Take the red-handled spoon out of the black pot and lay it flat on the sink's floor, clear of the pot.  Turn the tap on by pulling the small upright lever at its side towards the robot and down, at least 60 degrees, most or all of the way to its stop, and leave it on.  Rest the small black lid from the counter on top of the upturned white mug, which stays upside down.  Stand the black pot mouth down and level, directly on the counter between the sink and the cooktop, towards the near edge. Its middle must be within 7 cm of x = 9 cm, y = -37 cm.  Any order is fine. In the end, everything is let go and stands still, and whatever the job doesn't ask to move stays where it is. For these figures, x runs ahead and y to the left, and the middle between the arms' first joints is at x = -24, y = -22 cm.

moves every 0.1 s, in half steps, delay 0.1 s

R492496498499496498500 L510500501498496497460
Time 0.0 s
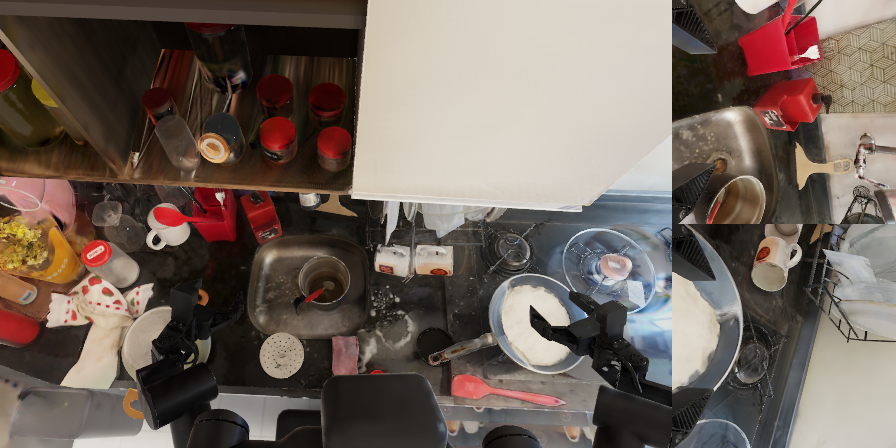C564 R629754326474558578594498533103e614730201 L434757333524559577595501470104e441748213

R484490496496490498500 L520498502499494494460
R468480489495480496500 L543492510500488488460
R456474484494474494500 L554494510497482483460
R448470482492468493500 L573488513497482479471e550518543
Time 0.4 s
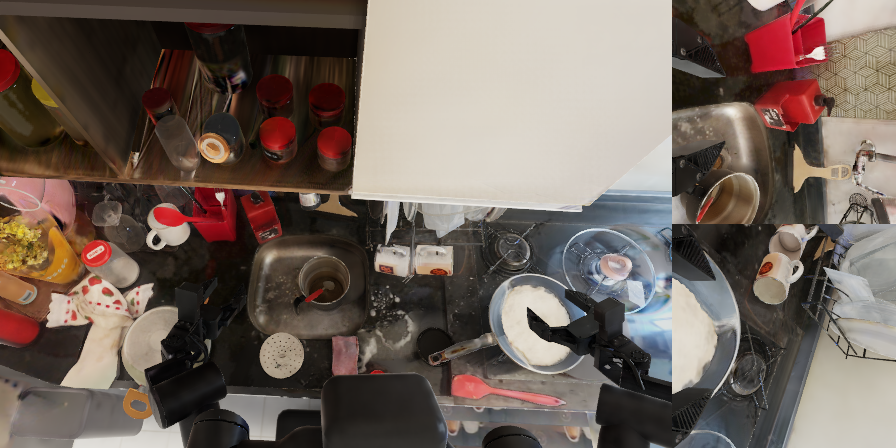C564 R625751325468560573590497542103e617727201 L438758333521559578597495478061e445749216

R445468481491466492500 L575486517497480479482
R447466480491466492500 L576488519502484480492
R468480489495480496500 L551488512499488487500
R471482489494482494500 L537492504494478485500
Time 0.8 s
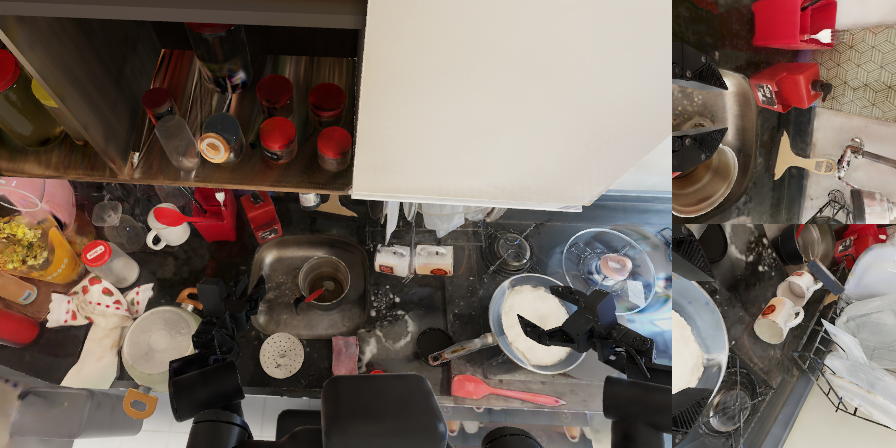C564 R613744321455566560578496563103e626719204 L453757337520558579598481489038e454752222

R452474481492472493500 L553492504491474480500e489502518
R442464480491466492500 L570492506488468475500
R445466481491466492500 L579486505485472474500e490502519
R446466483492466493500 L582490499482476476500e495504528
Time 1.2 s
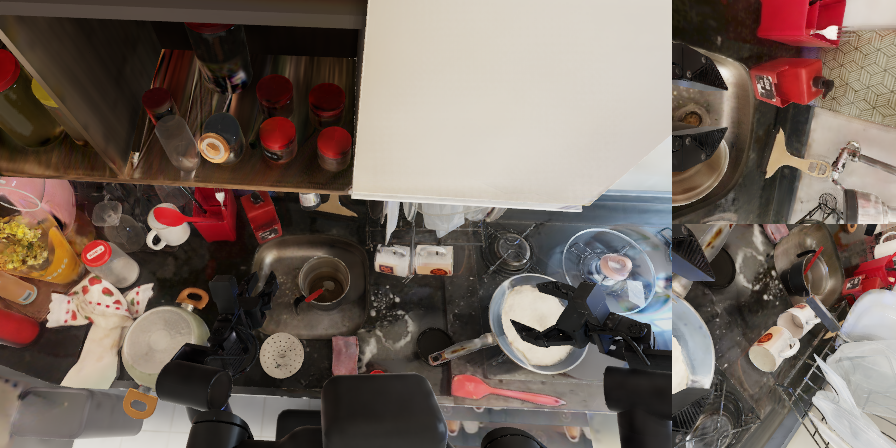C564 R604739318447571546564498577103e631713208 L459757339516558580597476498038e453752223

R449468483493468492500 L571504491476490486500
R450470485493470492500 L559514487471506498500
R461478488495476496500 L546514492473522509500e406494582
R475484493498484497500 L535510501477530516500e354478580
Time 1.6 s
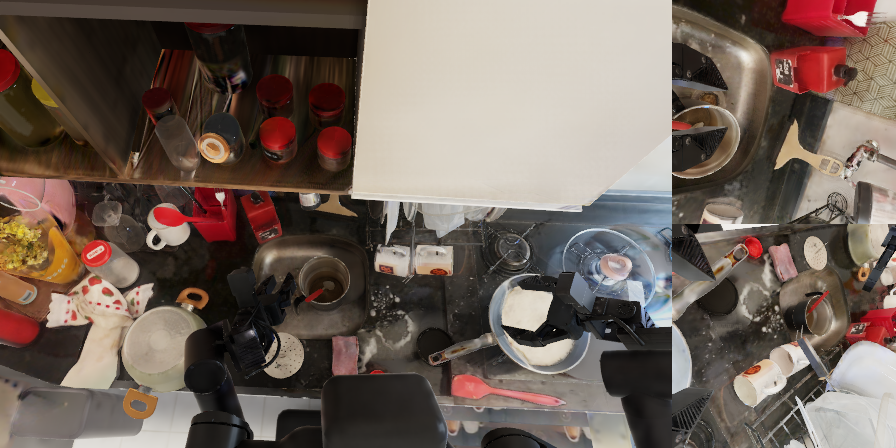C564 R593733314442576529544500590103e638705215 L473758337520569570596471502038e447751233

R489492497499494498500 L515524498479530524500e357462576
R497498499 L516520500483530522500
L515518498483528522500
L515514503482526520500e410436584
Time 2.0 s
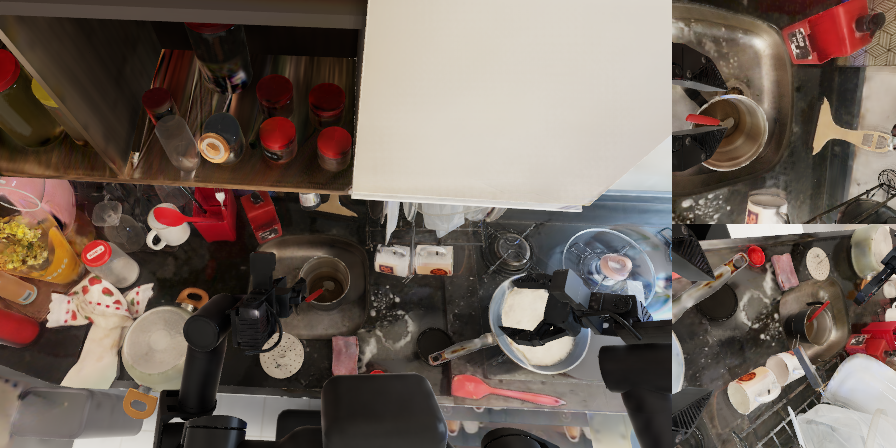C564 R592732314442577527542500591103e639704217 L476762335522580556598482487038e427745246

L514514501482528520500e417424588
L508514502484528521500
L514512504484526521500
L516512504484526521500e476426590
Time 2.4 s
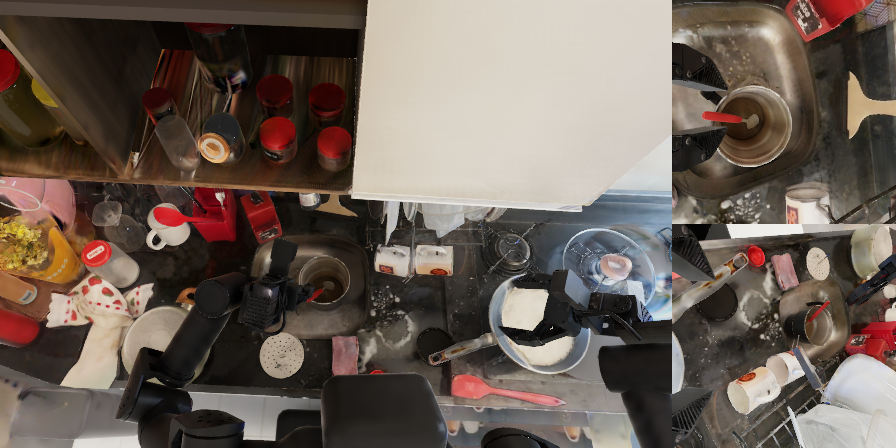C564 R592732314442577527542500591103e639704217 L481766334521590539595491469038e414733263

L511508507486526520500
L509506508488522516500
L509502508493516511500
L510502506493514508500
